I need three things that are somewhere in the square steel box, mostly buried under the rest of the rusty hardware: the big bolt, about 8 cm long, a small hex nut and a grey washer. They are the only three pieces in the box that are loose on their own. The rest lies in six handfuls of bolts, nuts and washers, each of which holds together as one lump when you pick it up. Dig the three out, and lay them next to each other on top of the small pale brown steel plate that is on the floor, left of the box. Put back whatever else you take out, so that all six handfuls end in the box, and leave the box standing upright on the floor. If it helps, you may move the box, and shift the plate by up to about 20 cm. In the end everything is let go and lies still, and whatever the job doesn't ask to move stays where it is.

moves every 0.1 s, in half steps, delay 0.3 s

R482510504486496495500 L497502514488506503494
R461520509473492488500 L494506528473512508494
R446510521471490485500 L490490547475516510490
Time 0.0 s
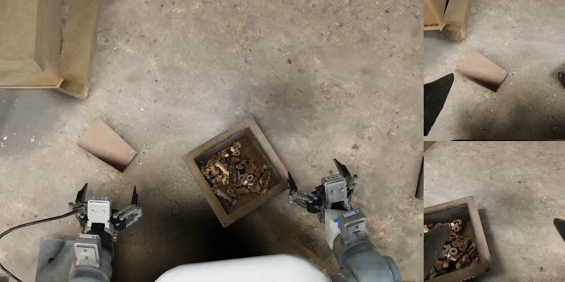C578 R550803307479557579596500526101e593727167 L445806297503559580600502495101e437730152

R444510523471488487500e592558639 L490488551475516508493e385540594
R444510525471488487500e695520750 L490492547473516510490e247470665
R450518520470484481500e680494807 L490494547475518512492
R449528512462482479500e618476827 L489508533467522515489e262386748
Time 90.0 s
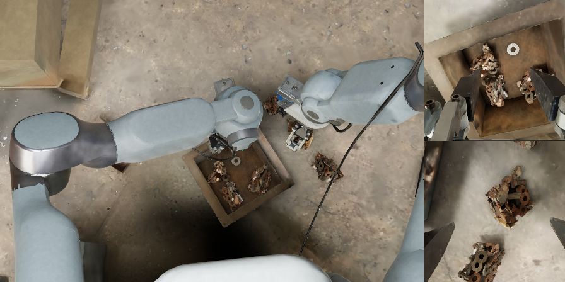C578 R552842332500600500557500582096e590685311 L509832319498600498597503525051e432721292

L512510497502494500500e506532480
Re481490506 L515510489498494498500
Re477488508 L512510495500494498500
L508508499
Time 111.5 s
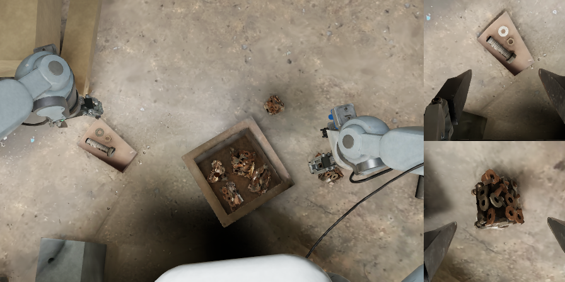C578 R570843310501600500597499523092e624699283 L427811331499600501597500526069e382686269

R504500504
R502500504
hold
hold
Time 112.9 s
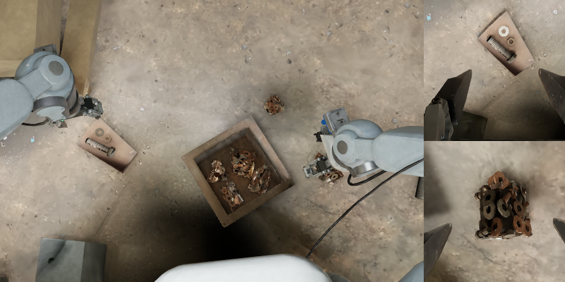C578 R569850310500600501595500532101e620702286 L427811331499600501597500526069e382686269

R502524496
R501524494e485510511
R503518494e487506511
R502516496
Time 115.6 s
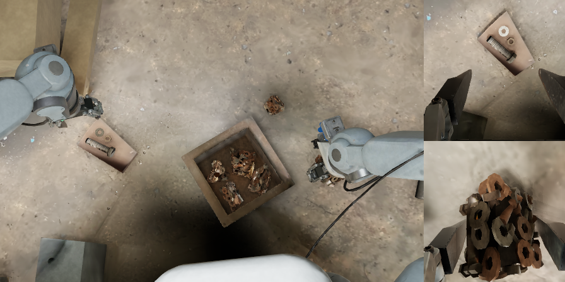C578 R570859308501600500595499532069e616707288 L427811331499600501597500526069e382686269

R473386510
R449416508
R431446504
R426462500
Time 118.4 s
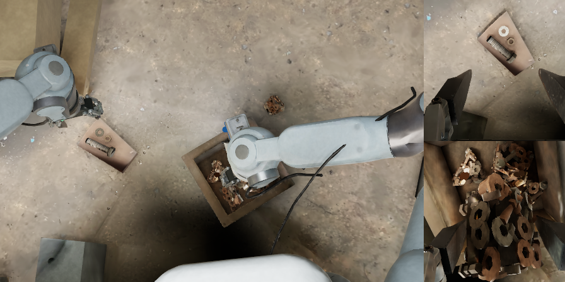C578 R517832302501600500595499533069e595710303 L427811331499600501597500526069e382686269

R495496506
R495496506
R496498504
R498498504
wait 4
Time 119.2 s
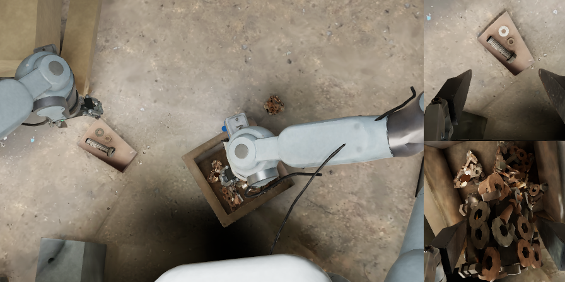C578 R516832303500600500595500532069e595710303 L427811331499600501597500526069e382686269

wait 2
R500506500
R500512500
R500514496
R501516492
R501518494
R503518494
R503518494
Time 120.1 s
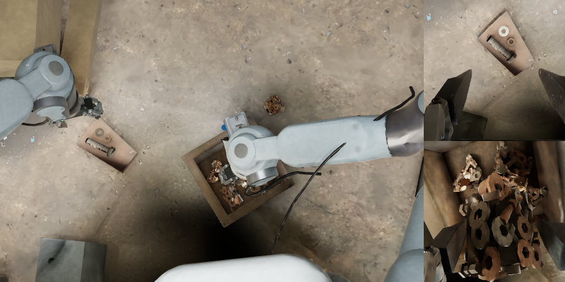C578 R516833304500600501595500532069e594710303 L427811331499600501597500526069e382686269

R503518494
R501516494
R503516492
R501518492
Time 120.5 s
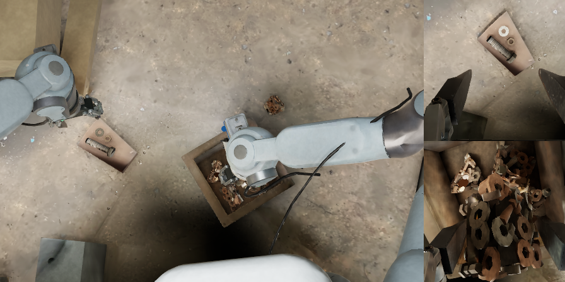C578 R516836304500600501595500532069e593712302 L427811331499600501597500526069e382686269

R503518494
R503518494
R503518494
R501516492
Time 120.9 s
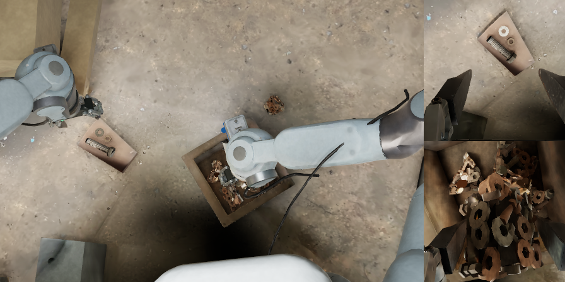C578 R516838304500600501595500532069e593713302 L427811331499600501597500526069e382686269

R503516492
R503518492
R503520490
R503520490e501518490
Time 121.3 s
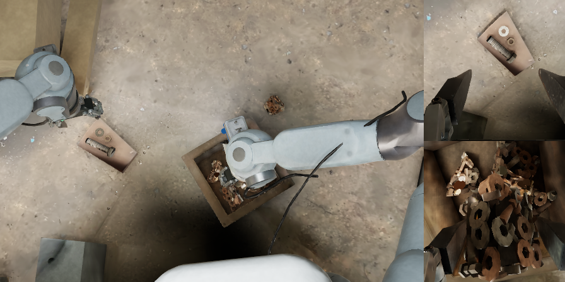C578 R516841304500600501595500532069e592714302 L427811331499600501597500526069e382686269

R503516490e501516490
R503514490
R505516494
R503518494
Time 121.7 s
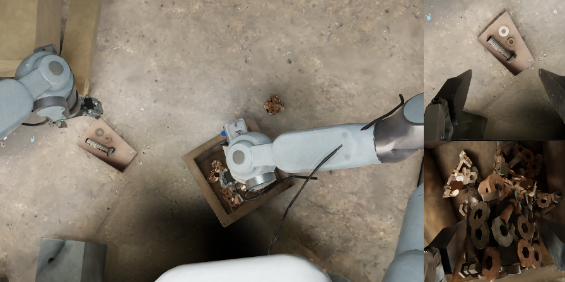C578 R516844303500600501595500533069e591716301 L427811331499600501597500526069e382686269

R501520492
R501520492
R503516492
R505516494
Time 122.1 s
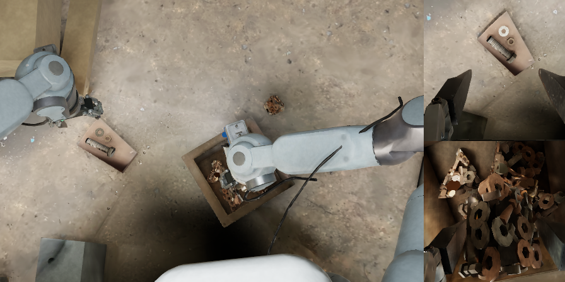C578 R517847304500600501595500532069e591718300 L427811331499600501597500526069e382686269

R503518494
R505518494
R504518496
R504518496
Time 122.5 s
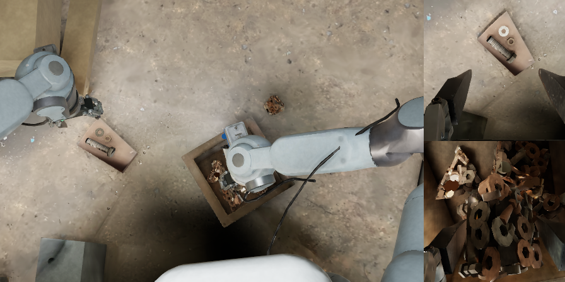C578 R516849303500600501595500532069e590719300 L427811331499600501597500526069e382686269

R504516496
R504516496
R502518496
R506518499
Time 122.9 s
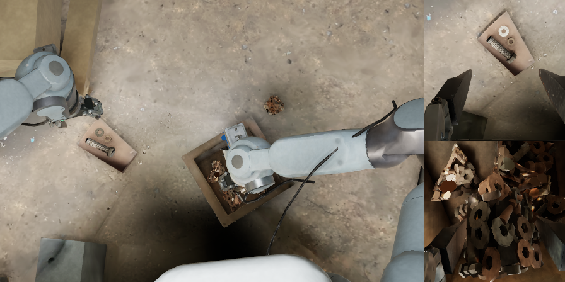C578 R516852303500600501595500532069e589721299 L427811331499600501597500526069e382686269

R510520499e501516490
R500500500500500500490
R500500500
R504506500
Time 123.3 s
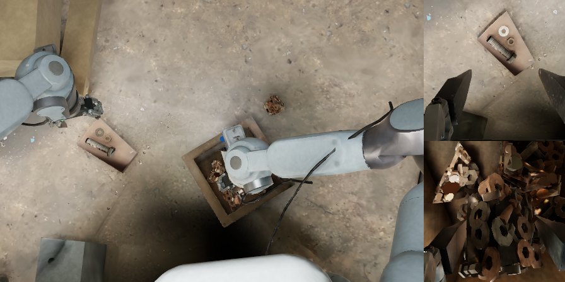C578 R515854303498600501594501533069e588722299 L427811331499600501597500526069e382686269

R504506498
R504504498
R504504498
R502502498
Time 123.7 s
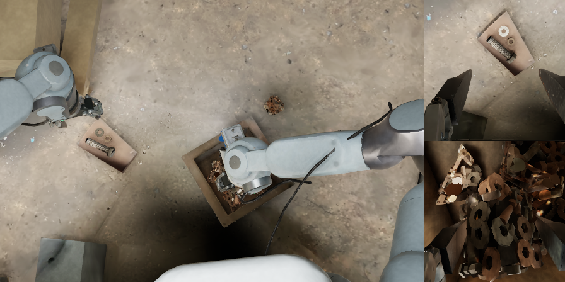C578 R514853303499600501594501533069e588722299 L427811331499600501597500526069e382686269

hold
R502502500500500500514
R502500500500500500514
R500500500500500500512
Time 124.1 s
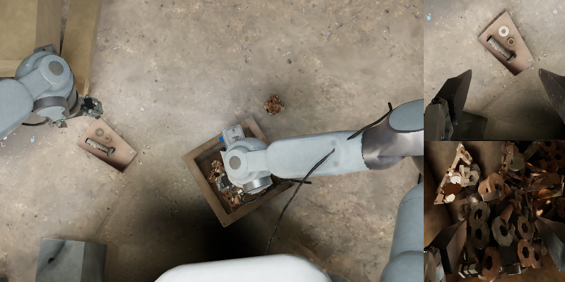C578 R515854303499600501595501533069e588722299 L427811331499600501597500526069e382686269

R500498496
R502474496
R502448498
R498416504
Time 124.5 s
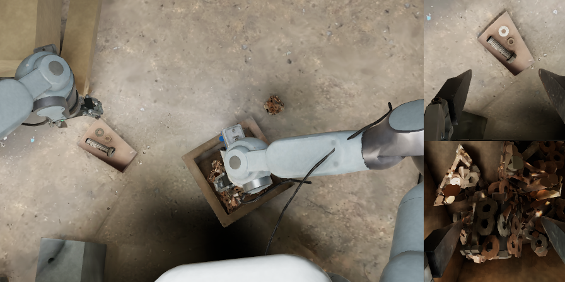C578 R515854303499600501595501533081e588722299 L427811331499600501597500526069e382686269

R496398504
R504418524500494502500e540466499
R514448543500492502500e534472497
R526466552500496500500
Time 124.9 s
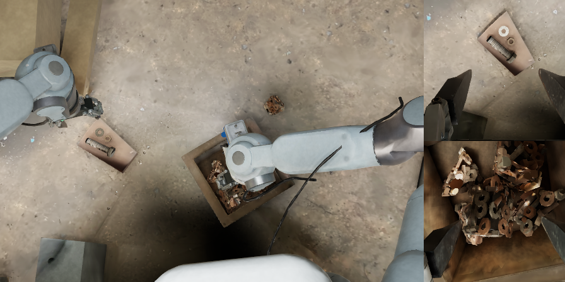C578 R516842303500600501595500532081e592717300 L427811331499600501597500526069e382686269

R525480558500496500506
R529492565500494502506
R534498569500494500500
R524498546
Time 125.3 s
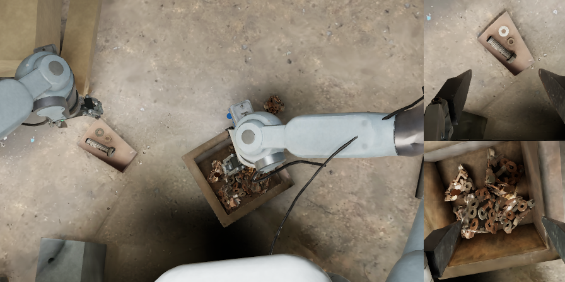C578 R520832311499600500593500536082e598710301 L427811331499600501597500526069e382686269

R520498546502498500500e493470515
R526500552500494500500e490464519
R538498572500494496500
R522498544
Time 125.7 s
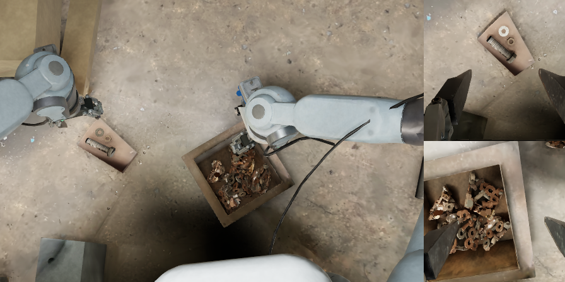C578 R525832323498600500592502539087e599706302 L427811331499600501597500526069e382686269

R520498544500496500506
R524500552500492500506e480464520
R536498569502494498500e474458526
R524496548
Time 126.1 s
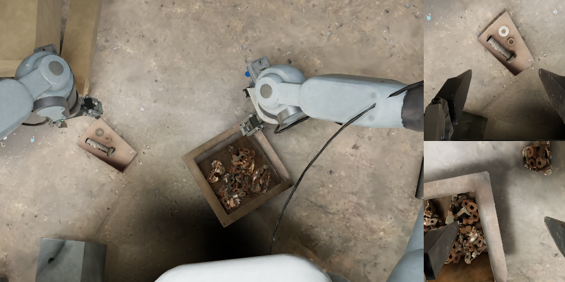C578 R530831333500600500591500542088e597701304 L427811331499600501597500526069e382686269

R526508542500498498500
R522518544498494500500e468488517
R530518551498496498500e462484519
R526510542
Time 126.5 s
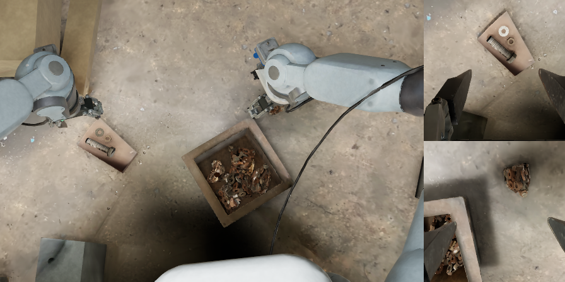C578 R534831344500600501589500546092e594696308 L427811331499600501597500526069e382686269

R516518523
R505528506e469498511
R502532496e463494515
R506520501
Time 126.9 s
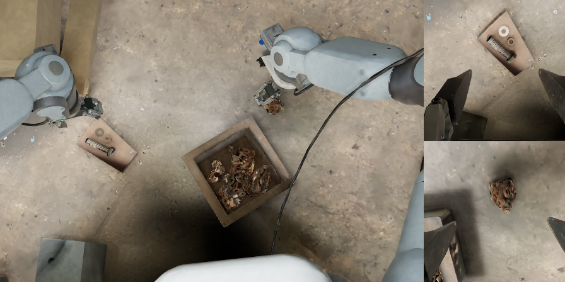C578 R539835353500600501588499548092e588695310 L427811331499600501597500526069e382686269

R507514507
R502514502
R498518496e467490511
R500518496e463486513
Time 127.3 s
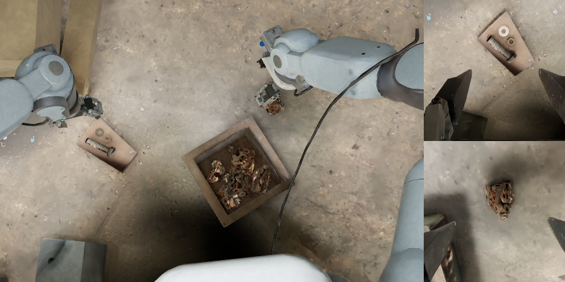C578 R540839354500600501588499548092e582695312 L427811331499600501597500526069e382686269

R506512503
R506506505
hold
R499504492
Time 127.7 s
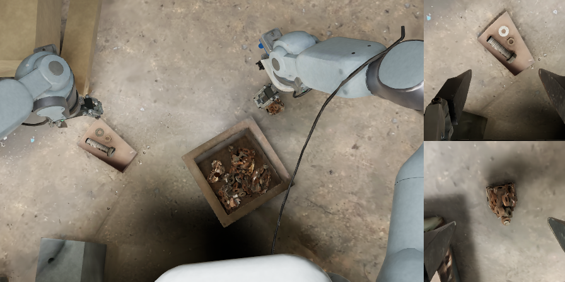C578 R539843353500600500588500548092e578695313 L427811331499600501597500526069e382686269

R499504492
R499502494
R499502494
R498502496
hold
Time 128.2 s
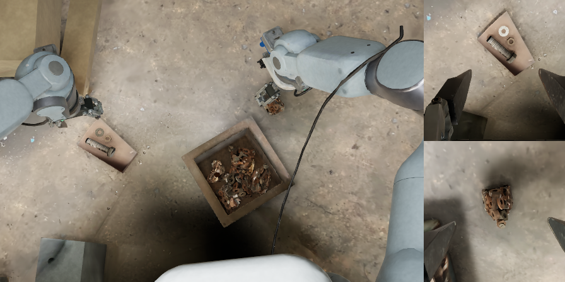C578 R540843354500600501588499548092e578695313 L427811331499600501597500526069e382686269

hold
hold
hold
R500504500500490500474
